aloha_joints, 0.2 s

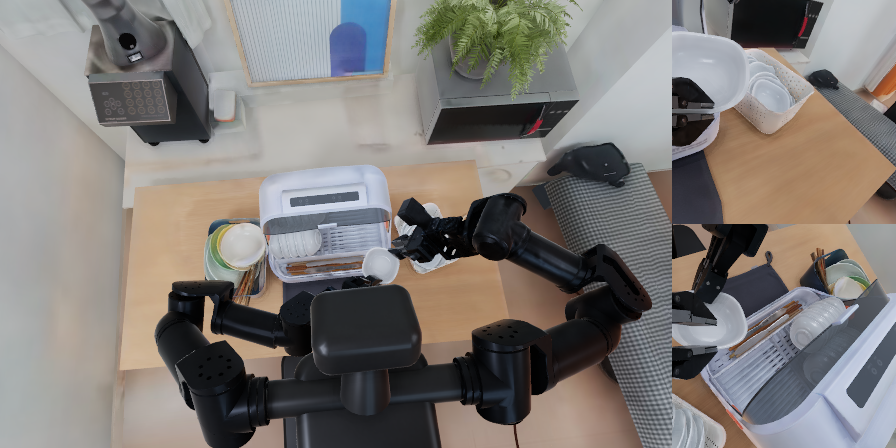R joints -27 -64 32 -135 -85 70 -3, 314 -138 264, 15 56 -81, 82 -53 -21, 19. L joints -43 36 -105 -139 -21 62 -9, 249 -81 177, 42 -67 -62, -67 23 -71, 4. Camera 44 30 1294, 32 -2 -95, -9 -100 -2
[-0.747, 0.623, -1.840, -2.420, -0.366, 1.076, -0.163, 0.04, -0.480, -1.119, 0.562, -2.350, -1.491, 1.217, -0.047, 0.18]

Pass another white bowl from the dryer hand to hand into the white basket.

[-0.749, 0.618, -1.852, -2.420, -0.383, 1.084, -0.170, 0.00, -0.480, -1.119, 0.562, -2.350, -1.491, 1.217, -0.047, 0.19]
